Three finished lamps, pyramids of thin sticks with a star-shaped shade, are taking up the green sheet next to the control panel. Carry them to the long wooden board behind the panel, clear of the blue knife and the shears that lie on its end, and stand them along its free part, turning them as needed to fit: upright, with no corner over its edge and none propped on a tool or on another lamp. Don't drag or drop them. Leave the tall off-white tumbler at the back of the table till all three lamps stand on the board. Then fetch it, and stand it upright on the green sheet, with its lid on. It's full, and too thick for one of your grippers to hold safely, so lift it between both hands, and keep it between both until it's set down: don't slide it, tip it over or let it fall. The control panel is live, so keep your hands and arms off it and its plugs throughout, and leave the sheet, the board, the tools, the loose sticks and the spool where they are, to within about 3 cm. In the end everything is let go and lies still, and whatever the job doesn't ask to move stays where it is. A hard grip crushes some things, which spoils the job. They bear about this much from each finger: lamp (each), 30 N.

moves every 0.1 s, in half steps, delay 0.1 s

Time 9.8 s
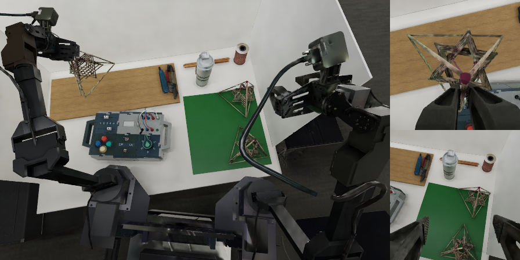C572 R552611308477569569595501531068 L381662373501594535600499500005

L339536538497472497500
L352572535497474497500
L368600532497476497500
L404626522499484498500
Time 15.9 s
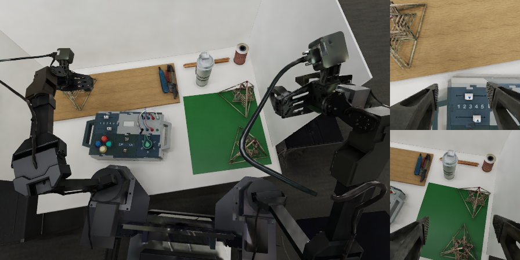C572 R552611308477569569595501531068 L398690354504594535600498496054

L663506440498528501500
L660504440498528501500
L660506440496526501500
L660508440497526503500
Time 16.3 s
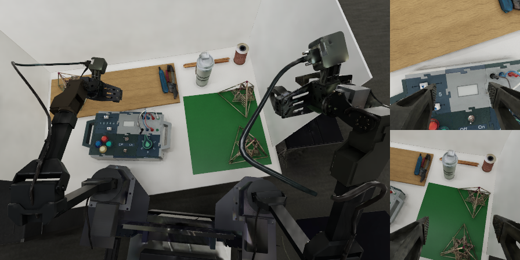C572 R552611308477569569595501531068 L424689346508594534599497483057

L662508438497528503500
L661510437497530503500
L659508438498528504500
L658508439498528504505
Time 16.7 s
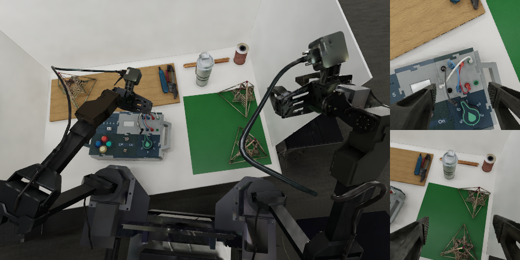C572 R552611308477569569595501531068 L456689334514594531594497467058

L661504444498528504505
L662500448501528504505
L662500448501528504500
L666500446501528504500
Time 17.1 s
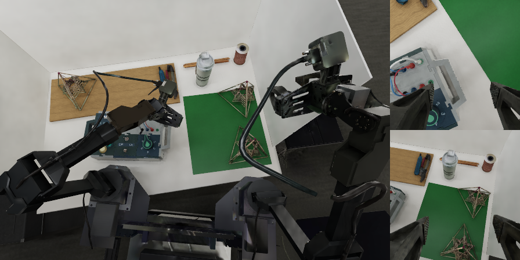C572 R552611308477569569595501531068 L481689325518594529589497454063

L666500446500526503500
L666500446501526502500
L667504445501526502500
L666512446501526502500
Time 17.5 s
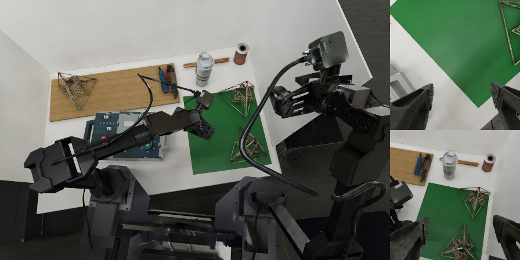C572 R552611308477569569595501531068 L510689316521594525581497441064

L667518445501526502500
L655528452503524500500
L643532454503524500500
L619532461503522500500
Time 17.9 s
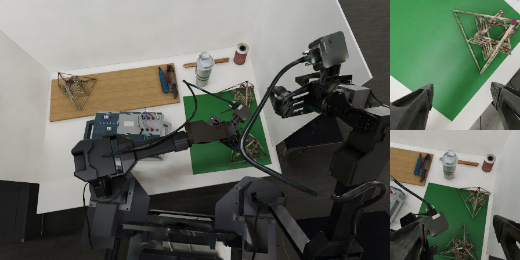C572 R552611308477569569595501531068 L537694308524594522572498430064

L599530469503518500500
L570522478502514499500
L551514483502510499500
L529502491502506499500
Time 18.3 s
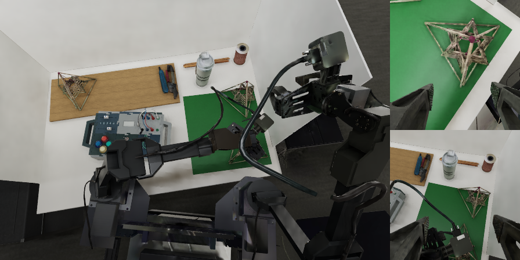C572 R552611308477569569595501531068 L551699304526595520565498424064

L516496494
L509492495
L506494495
L506496495
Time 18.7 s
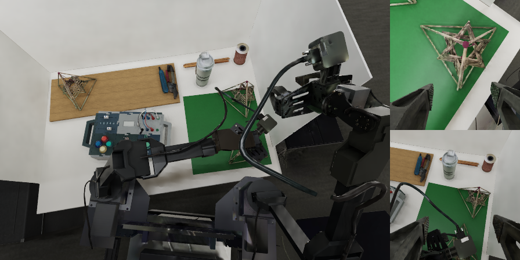C572 R552611308477569569595501531068 L552699304526594520565498424064

L506496495
L505494496
L503498497
hold
hold
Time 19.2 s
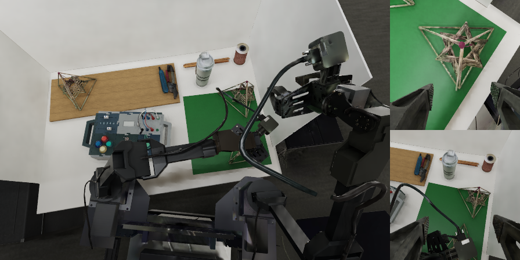C572 R552611308477569569595501531068 L552699303526594520564498423064

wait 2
L505516503
L512534508
L521562513500498500494
L528578518500496500494
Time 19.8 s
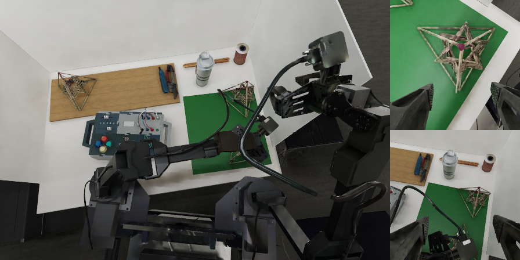C572 R552611308477569569595501531068 L554704304526594520564499423062

L527576520500496500487
L519566520499496498487
L514546520500496497487
L508532519500496497487
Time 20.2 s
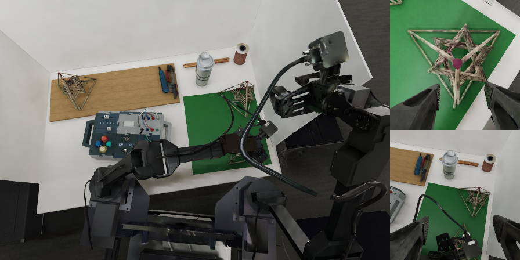C572 R552611308477569569595501531068 L558717305525595520564499423045

L506516513499496498487
L502506509499498498487
L499498508499496498487
L498498510499496498487
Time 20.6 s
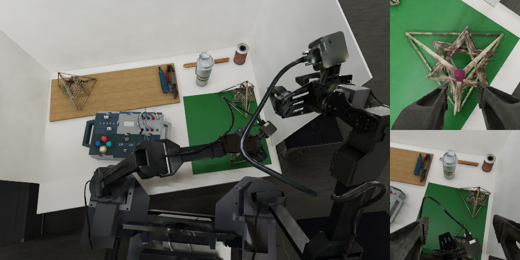C572 R552611308477569569595501531068 L559719306526594520564499423026

L498496510499496498487
L498498507499498498488
L499496506499498498490
L500498503500498500493
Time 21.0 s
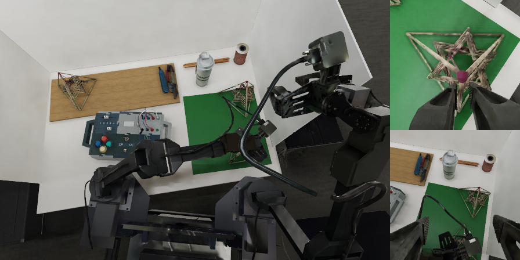C572 R552611308477569569595501531068 L559719307526594520565499424006

L500498500500498500495
L499498498500500500495
L500498500500500500495
hold
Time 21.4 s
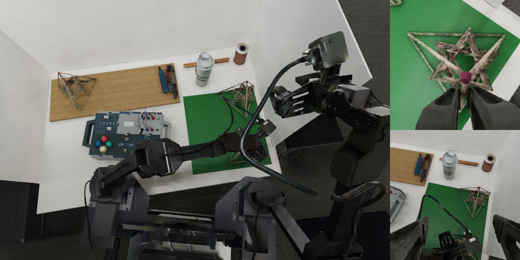C572 R552611308477569569595501531068 L558719307526594520565499424005

L500484497500500500504
L500470500
L500448500
L503430497
L506408498
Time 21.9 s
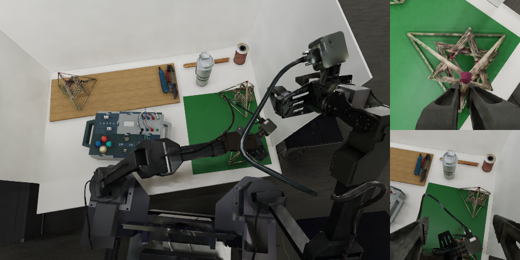C572 R552611308477569569595501531068 L558715307524595520566499425005

L504398499
L502408499
L502420499
L502444499
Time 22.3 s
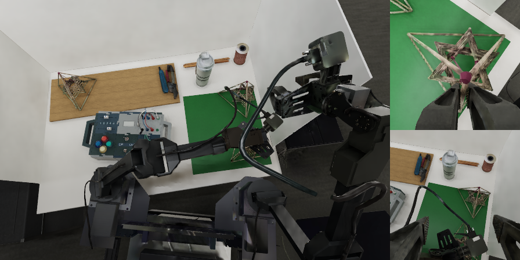C572 R552611308477569569595501531068 L558702307524595520566499425005

L503464497
L502478499
L502480499
L503480497
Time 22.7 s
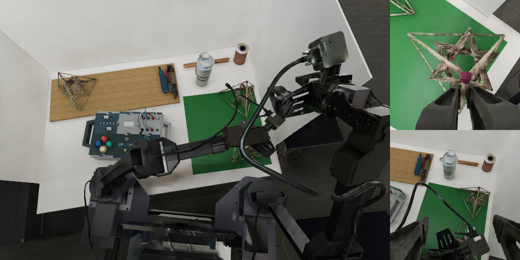C572 R552611308477569569595501531068 L558700307524595520566499425005

L503482497
L503484500
L502490499
L502494499
